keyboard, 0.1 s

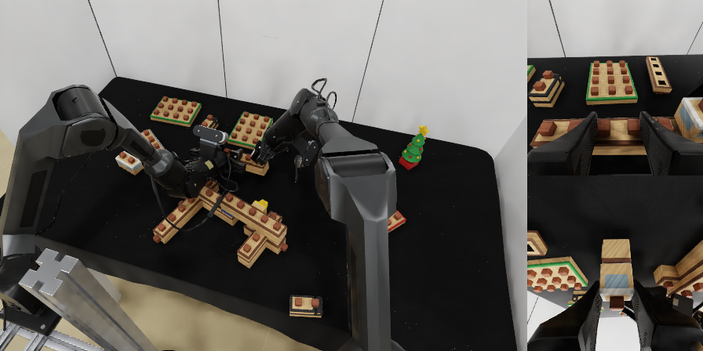R -7 649 602, -47 86 22, -43 0 -90, 31. L -84 672 633, 39 42 82, 91 -5 -40, 45. Camera 736, 0 77 63, 100 0 0

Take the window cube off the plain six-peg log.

R> a1 f2 s1 x31 L> a1 f1 j1 x45
